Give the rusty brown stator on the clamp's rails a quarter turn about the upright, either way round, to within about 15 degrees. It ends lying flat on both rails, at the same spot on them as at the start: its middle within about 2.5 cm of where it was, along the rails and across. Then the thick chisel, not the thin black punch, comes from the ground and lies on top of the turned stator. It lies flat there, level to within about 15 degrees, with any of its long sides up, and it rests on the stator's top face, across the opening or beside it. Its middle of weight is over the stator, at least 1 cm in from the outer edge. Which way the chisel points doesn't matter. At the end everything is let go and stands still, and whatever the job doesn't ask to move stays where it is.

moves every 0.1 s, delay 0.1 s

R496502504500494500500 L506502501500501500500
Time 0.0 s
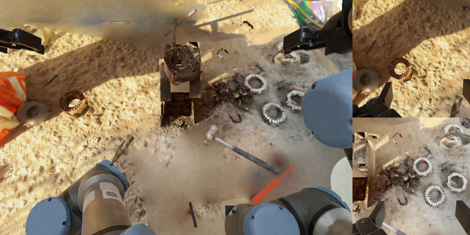C564 R577596341502586551600500496088 L407598346502588548600500495087

R491503509500487500500 L512503501500503500500
R483507518499479500500 L524506503500504500500
R478509523499476500500 L530507503499505500500
R472511530499471500500 L541510505499506500500
R468512534500469500500 L545512505499506500500
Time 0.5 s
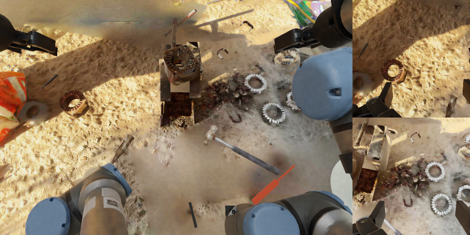C564 R569599349486587548597501526088 L417601347505588547599500488087

R466513537500464499500 L550514506500507500500
R465513537500463499500 L550513506499507500500
R465513537500459499500 L550513506499508500500
R465514537499458499500 L550513506499508500500
R465514536499456499500 L550514506500509500500
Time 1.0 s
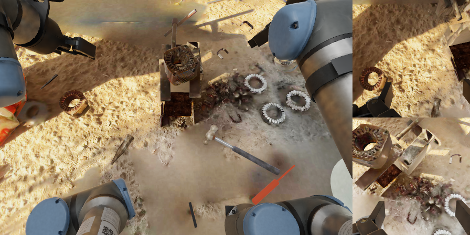C564 R554605364465587534569500572088 L438606350510589545598500478087

R465514535499456499500 L551514506499509500500
R465515534500456499500 L550515506499509500500
R465515534500456499500 L550515506499509501500
R464516533500456499500 L550514506500509501500
R463517532500456499500 L550515506499509501500
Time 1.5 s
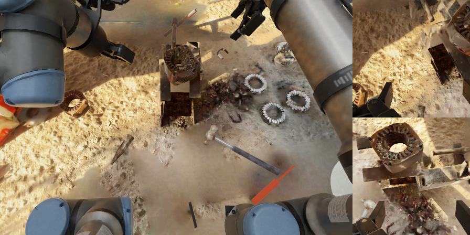C564 R539611380453588503506500600088 L461612352516589542593500464087

R461520528501458499500 L548517507499508500500
R460521525501460499500 L548518508499508500500
R462523514501463499500 L543520508500507500500
R464523507500465499500 L539521508500507500500
R471521498500469499500 L530519507500506500500
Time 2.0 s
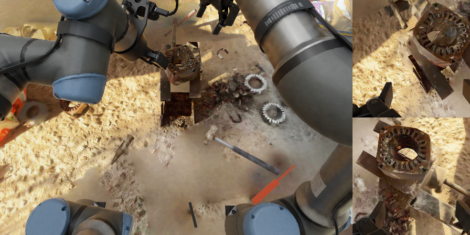C564 R520622390463589473441500581088 L484622356521590539587500452087

R476518497501472499500 L525518506499506500500
R484513496501477499500 L517513504499505500500
R488510497501480499500 L512509503500504500500
R494504499500489500500 L506503502
R498502499500495500500 L503501501
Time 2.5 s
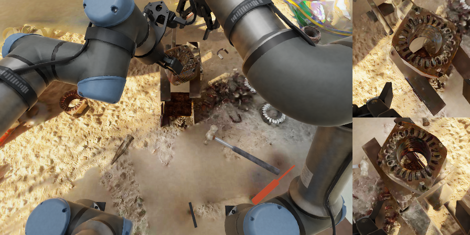C564 R513627389475590464418500557088 L491627357524590537584500446087

hold
hold
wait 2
R500507497 L501508500
R500513493500501500500 L502515499500501500500
R498524489 L504526501
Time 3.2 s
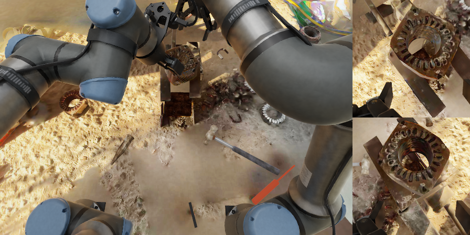C564 R512629388476590463416500555088 L492629358524590537584500445087

R497528487 L506531503
R495532487 L507535507
R494531488 L507534508
R493526489 L507529509
R493521490 L507524509
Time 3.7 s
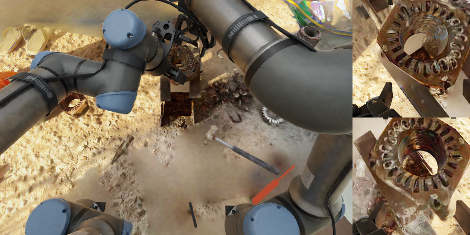C564 R510644382476590463417500555088 L495644360524590537583500445087

R495512492500503500500 L504514508500503500500
R498506494500506500500 L501508506500506500500
R501501495500511500500 L498503504500511500500
R503500496501513500500 L496502504499513500500
R505498495501516500500 L495500505499516500500
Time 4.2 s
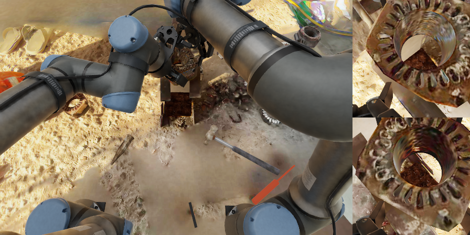C564 R510647379472590466423501564088 L496648363528590534576500436087

R505497495501517500500 L495498506500517500500
R505496494500519501500 L495497506500518500500
R505497495500519500500 L495497506500519500500
R505496494500519500500 L495497507500519500500
R505496494500519500500 L495496507501519500500
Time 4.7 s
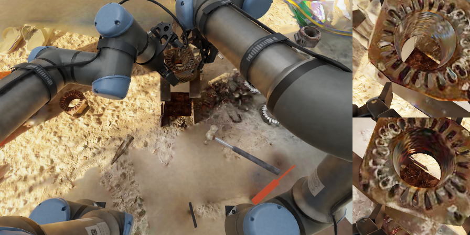C564 R512647377464590474442500582088 L494647365536590525557500418088

R504496493500519501500 L496496507501518500500
R503496493500519500500 L496496508500518500500
R503496492500518500500 L497496509500518500500
R503496492500518500500 L496496509500518500500
R502496492500518501500 L497496509501518500500
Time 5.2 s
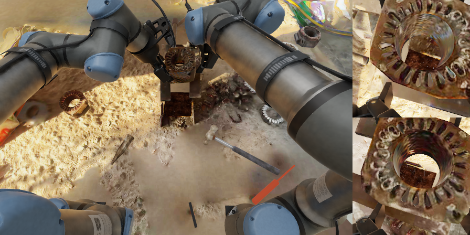C564 R513645375459590486469500595088 L492646368541590513531500405088

R501495492500519500500 L498495509501518500500
R500495492500519500500 L499495509500519500500
R500496492500519500500 L499496509500519499500
R499496492501518501500 L500496509500519499500
R499496491500518500500 L500496508501518499500
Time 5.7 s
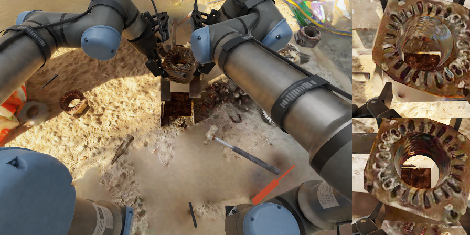C564 R514644372456590499498500600088 L492645371544590500502500400088

R498496491500518500500 L500496509500518500500
R498495492500519500500 L501496509500518500500
R497496492501519501500 L501496509500519500500
R497495492501518501500 L502496508501519500500
R497496492500518500500 L503496508501519500500
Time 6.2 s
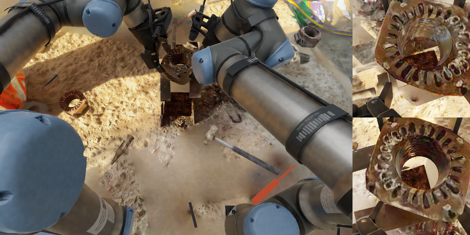C564 R513643368458590513530500595088 L492643375542590486470500405088

R497496493500518500500 L504496508500518500500
R496496493500519500500 L504496507500518500500
R495496493500518501500 L504497507500518499500
R494496493500518501500 L504497506500519499500
R494496494500518501500 L505497507500519499500
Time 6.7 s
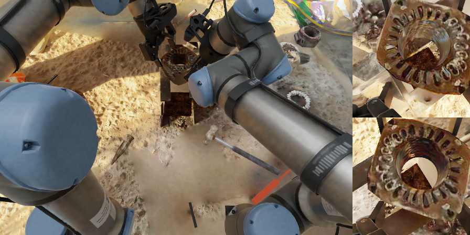C564 R512642365464590523554500584088 L493642378537590476446500416088

R495496494501517500500 L504497506500517500500
R495496495501514500500 L505497505501514500500
R496496496501511500500 L504498503500511500500
R496497497500508501500 L503498503500509500500
R497498498500505501500 L502499502500505500500
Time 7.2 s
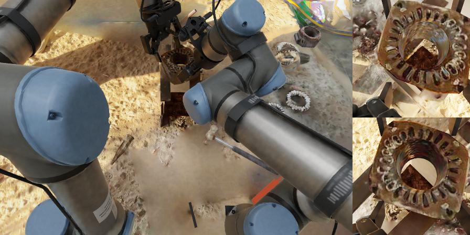C564 R511640363470590532572499569088 L495641380530590468428500431088

R498499499 L502499501
hold
hold
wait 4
R502489496 L498490503
R506479492 L495480507
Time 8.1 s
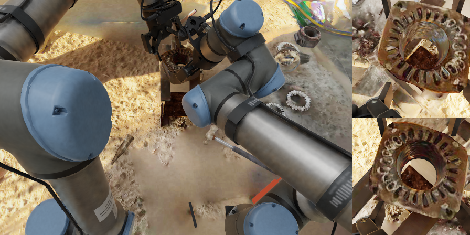C564 R510640363471590533574500567088 L495641380529590467426500433088

R516461483500498500500 L482466502500498500500
R525453478 L471461494500496500500
R541454470500495500500 L460471470502488502500
R550463467500494501500 L458486454504481503500
R559473464500492501500 L457502441505471506494
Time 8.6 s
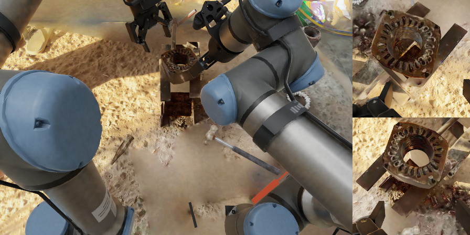C564 R524622352469590530571500571088 L482628373531591473435500424088

R560477464501492500500 L459505442505467507494
R555483467501492500500 L461509440504462508491
R548485471501492500500 L461510440503459509500
R533489480500494500500 L461515441502456510493
R524492486500495500500 L461518442501455511500
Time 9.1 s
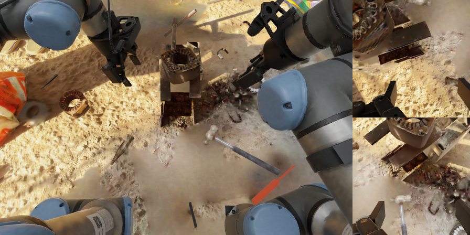C564 R546615339466590527562500578088 L466632348529596495482500402078

R511496493 L463526443499455511492
R505498497 L464531445498454511500
L470545455496456510493
L476554463495457509500
L486565478494462507494
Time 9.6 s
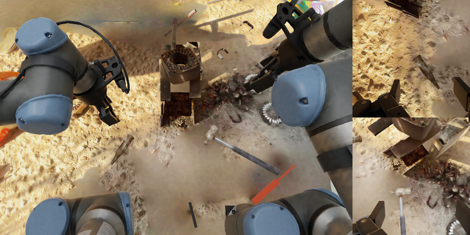C564 R550614336465590526560500580088 L450647325510599506551500414068

L492568487495465506500
L497564496495471504495
L498556497495475504500
L500539499497486502500
L500529499498494501500
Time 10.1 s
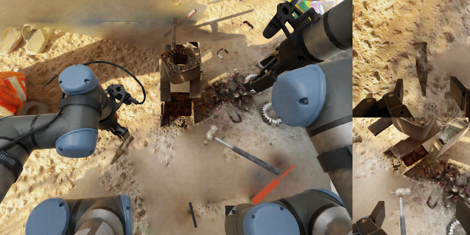C564 R550614336465590526560500580088 L447676320500600500587500450062

L500513500
L500506500
hold
hold
L501512500
L501524501
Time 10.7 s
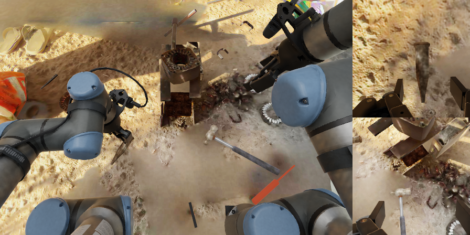C564 R550614336465590526560500580088 L447680320500600500587500450062

L501538501500500500492
L501541500500501500492
L501539499500501500489
L501533499
L500523500
